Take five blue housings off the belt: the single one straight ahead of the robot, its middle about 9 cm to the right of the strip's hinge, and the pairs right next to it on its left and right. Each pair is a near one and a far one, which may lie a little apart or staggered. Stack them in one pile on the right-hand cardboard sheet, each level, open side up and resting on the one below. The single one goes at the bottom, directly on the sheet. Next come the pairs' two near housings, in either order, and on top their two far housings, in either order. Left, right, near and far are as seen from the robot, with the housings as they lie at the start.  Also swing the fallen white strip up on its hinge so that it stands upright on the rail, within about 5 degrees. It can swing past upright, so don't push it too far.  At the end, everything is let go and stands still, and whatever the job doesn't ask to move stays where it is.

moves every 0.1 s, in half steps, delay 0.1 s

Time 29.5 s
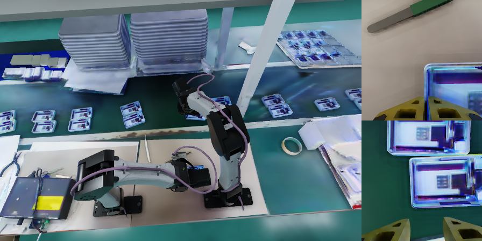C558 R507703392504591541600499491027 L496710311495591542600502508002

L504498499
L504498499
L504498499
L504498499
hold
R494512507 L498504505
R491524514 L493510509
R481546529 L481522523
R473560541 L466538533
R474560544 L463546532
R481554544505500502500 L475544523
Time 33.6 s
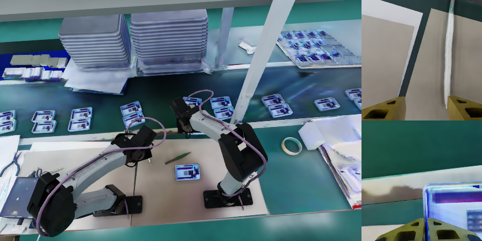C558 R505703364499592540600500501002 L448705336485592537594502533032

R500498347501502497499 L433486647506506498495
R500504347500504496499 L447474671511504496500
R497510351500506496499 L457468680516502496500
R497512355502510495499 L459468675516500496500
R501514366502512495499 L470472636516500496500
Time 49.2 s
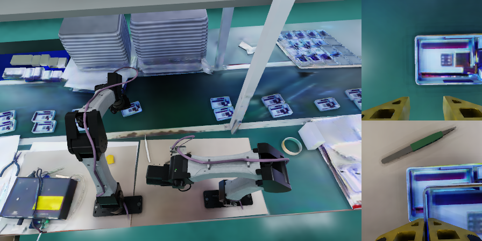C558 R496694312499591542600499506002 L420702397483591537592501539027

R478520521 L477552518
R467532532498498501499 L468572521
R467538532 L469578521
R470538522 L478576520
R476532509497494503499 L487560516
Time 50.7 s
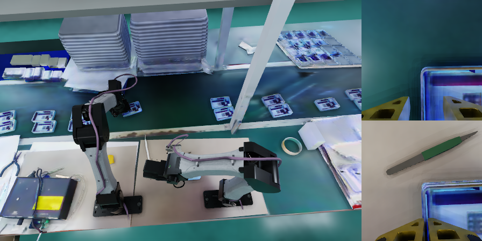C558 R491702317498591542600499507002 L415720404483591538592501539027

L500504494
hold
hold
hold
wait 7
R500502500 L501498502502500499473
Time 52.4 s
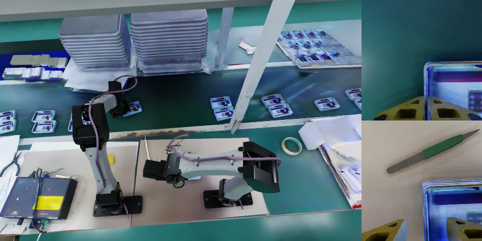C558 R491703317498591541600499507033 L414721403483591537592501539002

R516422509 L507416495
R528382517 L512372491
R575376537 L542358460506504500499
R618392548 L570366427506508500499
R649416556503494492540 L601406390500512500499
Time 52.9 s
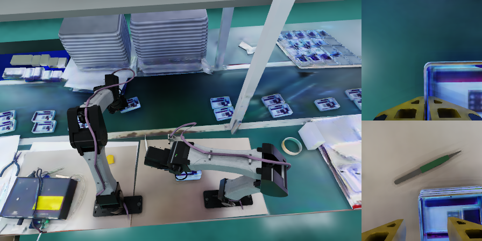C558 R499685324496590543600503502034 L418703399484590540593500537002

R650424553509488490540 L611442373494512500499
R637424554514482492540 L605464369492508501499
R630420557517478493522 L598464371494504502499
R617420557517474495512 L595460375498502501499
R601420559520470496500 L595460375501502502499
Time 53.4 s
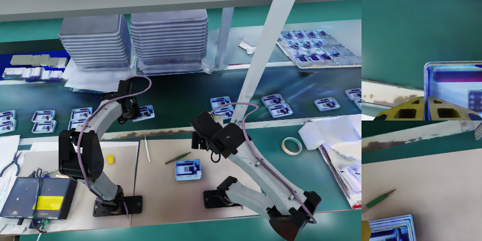C558 R533670336504587549600501491094 L443693374490591540597500524002

R562434549519464499500 L592470374499500503499
R528446545519460499500 L589478371497498503499
R493462533515460500500 L585488370497496503499
R480470525514468503500 L582492369498496505499
R478472520514478503500 L579498372498494507499
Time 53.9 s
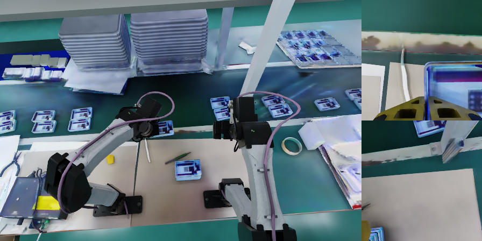C558 R545664341501586552600498501094 L467688349497591541599498512002

R483472517514486503500 L578500375500492506499
R488472518514492503500 L575504378500490506499
R488474518515494505500 L574506381502490506499
R489478515512494504500 L574506392503490507499
R493486509508496503500 L575500402506490504499
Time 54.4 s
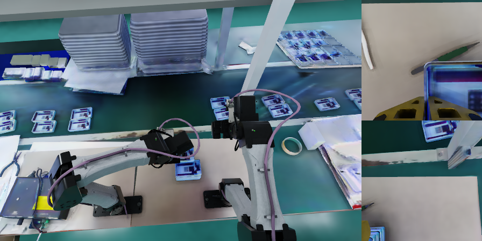C558 R544662343497583555600499506094 L488690321499592538600500502002

R496490506 L554494429508486503499
R499496503 L534492455508486503499
L506490483508486503499
L494490500509488505499
L488490507509490505499
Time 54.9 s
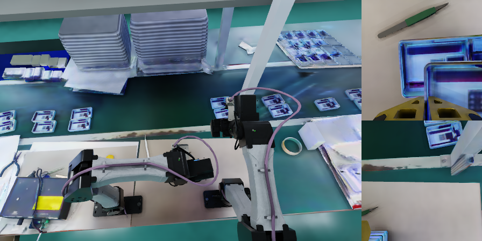C558 R543660344496582557600500507094 L498691310500592538600498504002

L490490506507494506499
L491490506507496506499
L491490506507498508499
L493492505507498506499
L493496503504498505499
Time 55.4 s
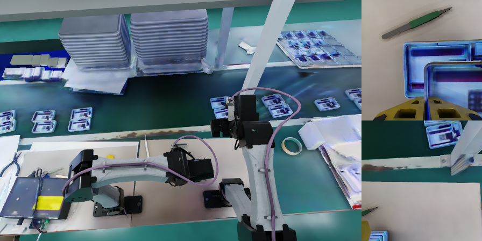C558 R543660344496582557600500507094 L498690311498592540600499507002

L494500502
hold
hold
hold
hold
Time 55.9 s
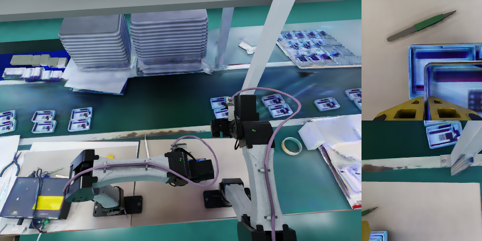C558 R543660344496582557600500507094 L497690311496591541600501508002

hold
L492508507
L484518515
L473532524
L463542532
L475538525
L491532514500504494499
L505520507499506492499
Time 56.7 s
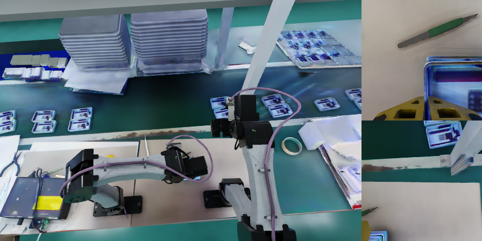C558 R543660344496582557600500507094 L491697315492591541599504509002

L504510505500504494499
L501504504498502494499
L498504501
L496504501
L496504500
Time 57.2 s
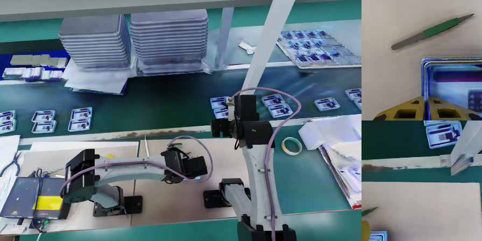C558 R543660344496582557600500507094 L492698316495591542600502508002

L496502500
hold
hold
hold
hold
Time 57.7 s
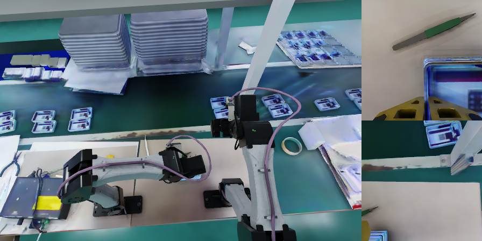C558 R543661344496582557600500507094 L491698315496591541600501507002

hold
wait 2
L500504500
L500508500
L500508500500500500533
L500506500500500500533
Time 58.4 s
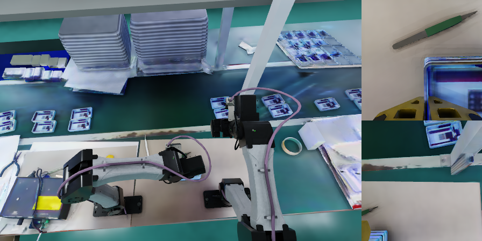C558 R543661344496582557600500507094 L491699315496591540600502507012

L502488499500500500522
L500472500
L488436507503500501500
L477402513
L430422534511500502500
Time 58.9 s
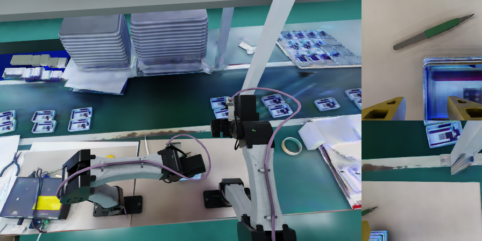C558 R543661344496582557600500507094 L491693316498591541600499508034

L386458549517500506500
L355514552525498514508
L360544553530496516508
L400574541536488514500
L434588534541480512500
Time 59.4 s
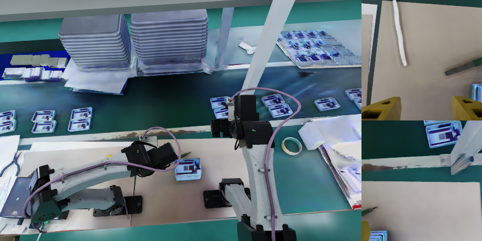C558 R543661344496582557600500507094 L467693323493587549599501514041

L470570529539480506500
L489546528534480500500
L508510527529484493500
L511498522521490494500
L510492515516494496500
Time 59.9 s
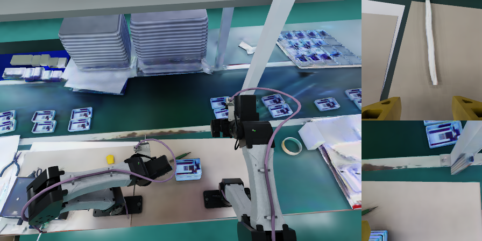C558 R543661344496582557600500507094 L459706326483578561597503523041

L504494511510496498500
L500496506507498502500
L500498504505498502500
hold
hold
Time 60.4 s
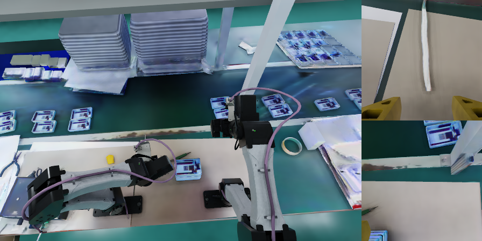C558 R543661344496582557600500507094 L460706327483576563597501525041

hold
hold
hold
hold
L498510507507500502500
L499520513515500505500
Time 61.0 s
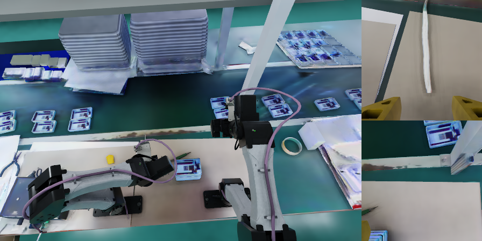C558 R543661344496582557600500507094 L460706328482574564597501525041

L498530522522500506500
L502532532529498504500
L506528536535498501500
L510524537537500501500
L515514533531500497500
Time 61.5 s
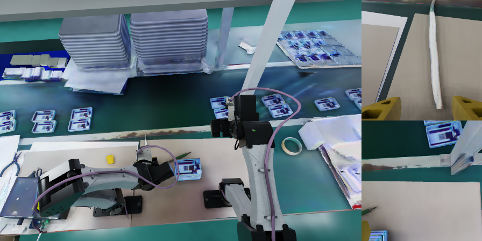C558 R543661344496582557600500507094 L457715331476563574596506526041

L517508526521500494500
L517504521514500492500
L512510515509502496500
L506514509
L504516505
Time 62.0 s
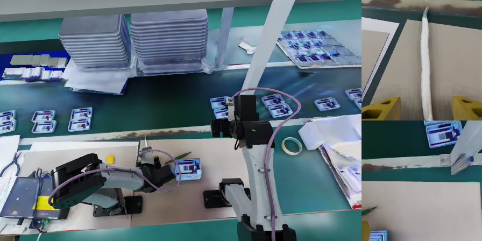C558 R543661344496582557600500507094 L458718333477557579596502527041

L504510505
L504504505
L502500506
hold
hold
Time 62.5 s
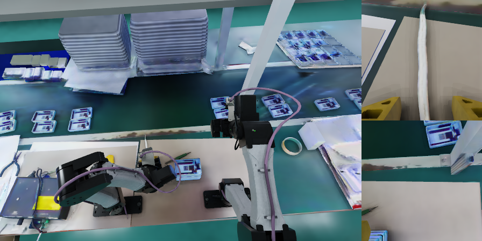C558 R543661344496582557600500507094 L459719334478556580596500527041

hold
hold
hold
L497500499498500501465
L497500499500498500465
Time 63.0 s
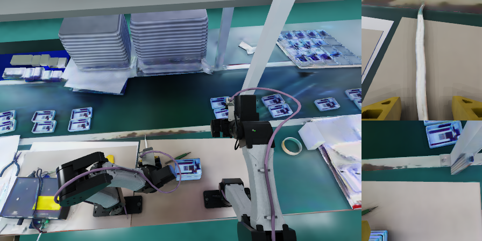C558 R543661344496582557600500507094 L459719334479556580597501525023

L497500499500498500483
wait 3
L500496500497498497500
L501492502494500496500
L503482503487500494500
L501472504483500494500
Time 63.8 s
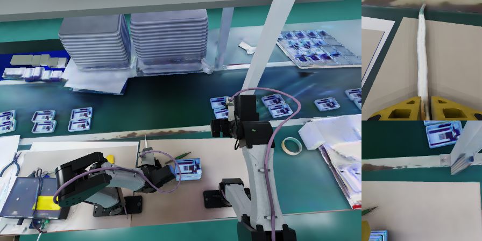C558 R543661344496582557600500507094 L459718334479558579597501525008

L501456508474500493500
L498444511467500492500
L495428521460500490500
L493416531454500488500
L489406547447500486500
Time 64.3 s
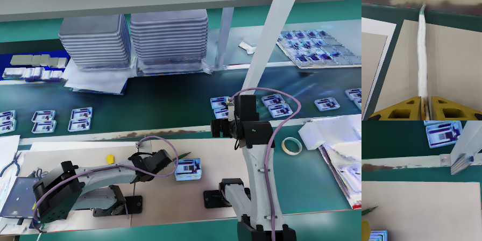C558 R543661344496582557600500507094 L458709336483578560597501526008

L485400562445502485500
L482406580445502485500
L479418590445504485500
L478438592449504486500
L479452594454506486500
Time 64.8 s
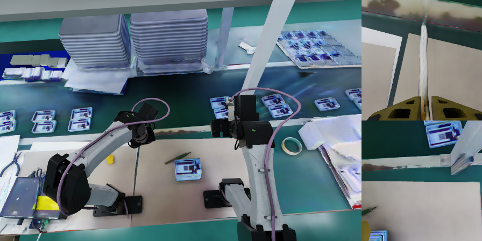C558 R543661344496582557600500507094 L456693347491597524596502527008

L482468586463506487500
L484480579467504487500
L488492563477504490500
L490498551479504491500
L495502536486504492500
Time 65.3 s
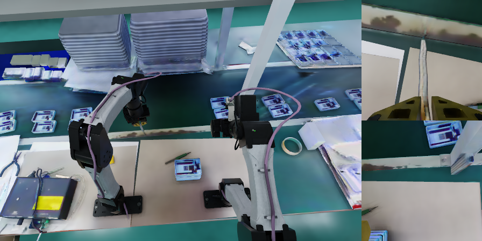C558 R543661344496582557600500507094 L452687363499600494596502527008

L496502529490502495500
L499504520
L500504517
L501504513
L501504514
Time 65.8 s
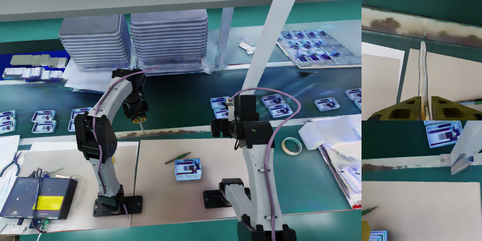C558 R543661344496582557600500507094 L451687365501599489597502526008

L502504516
L500504517
L501504513
L500504511
L500504511
L502504510
L502504510
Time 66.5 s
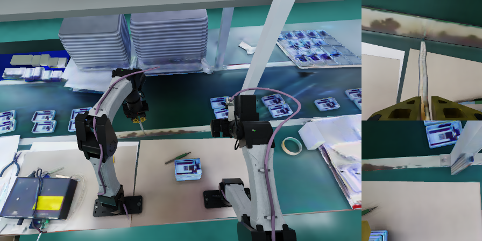C558 R543661344496582557600500507094 L451687365501599488597502526008

L502504510
L501504508
L501504508
L501504508
L502504506
L502504506
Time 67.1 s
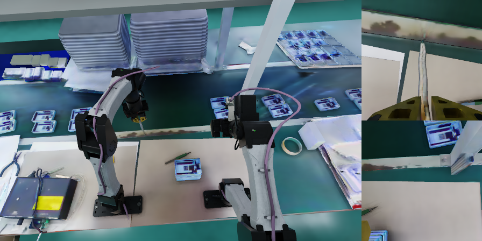C558 R543661344496582557600500507094 L451687366501599489597502525008

L501504504
L503504501
L503504501
L503504501
L503504501
L503504501
L503504501
L503504501
L503504501
L503504501500500500534
L503504501500500500534
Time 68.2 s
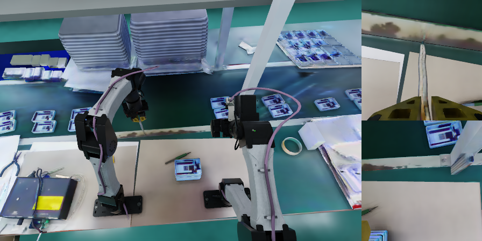C558 R543661344496582557600500507094 L451688368501600492597501526021

L502500489496500500520
L501488474493500498500
L501486470491500499500
L501486470491500499500
L501472474500500500500
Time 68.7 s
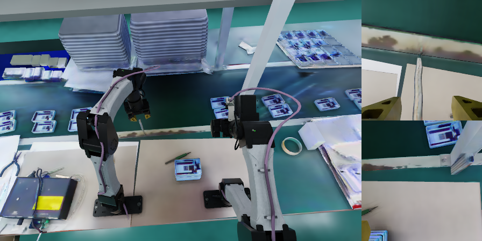C558 R543661344496582557600500507094 L451689369501600492597501525041

L503460481511500500500
L508434471533500507540
L512416459549500511540
L522418431562500515535
L527428421570498515515
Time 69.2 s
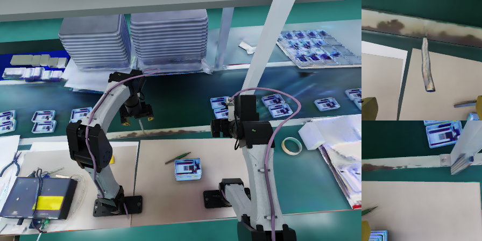C558 R543661344496582557600500507094 L452679358497600507597502524087

L521452438559494513508
L514468469547492510500
L506482510533488507500
L502494523521490505500
L503494525516492502500
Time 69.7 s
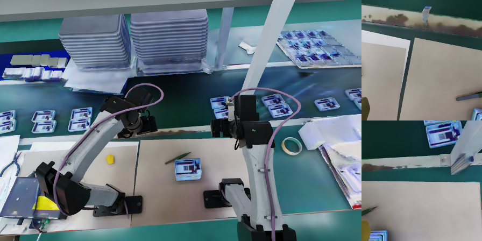C558 R543661344496582557600500507094 L455673346491595529597502524094

L504494522513496499500
L505494519511498500500
L507494517509500501500
L505494513506500500500
L504496509
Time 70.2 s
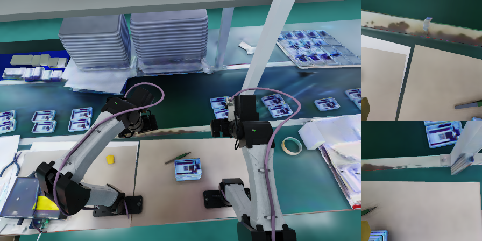C558 R543661344496582557600500507094 L455673348489594534596502527094

L502498506
L501498504
hold
hold
hold
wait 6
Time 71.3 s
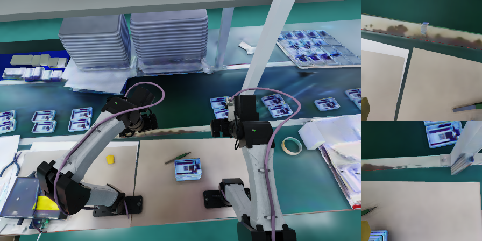C558 R543661344496582557600500507094 L455673349489593535596501527094

hold
hold
hold
hold
hold
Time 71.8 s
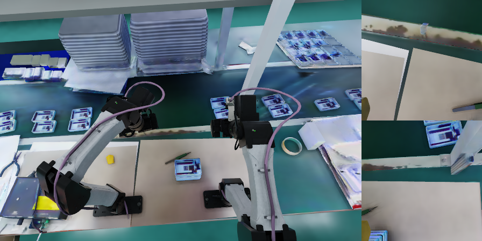C558 R543661344496582557600500507094 L455672349489593535596501527094

done
